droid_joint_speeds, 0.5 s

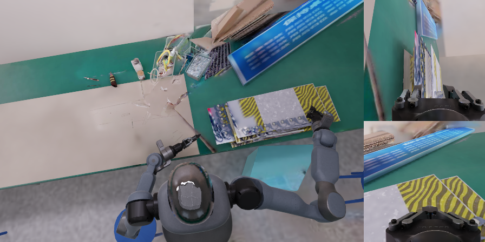R joints -115 24 75 79 76 -16 -5, 419 -785 166, 78 -32 -53, -38 -93 0, 0. L joints 74 -68 -9 -117 -101 40 -11, 350 -92 150, 39 -91 -17, -2 -19 98, 40. Camera -3 -5 1428, 34 0 -94, -15 -99 -5

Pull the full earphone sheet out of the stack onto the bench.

[0.00, 0.00, -0.01, 0.00, 0.00, 0.00, 0.00, 1.00, -0.09, 0.07, 0.11, 0.01, -0.13, -0.08, -0.09, 0.62]
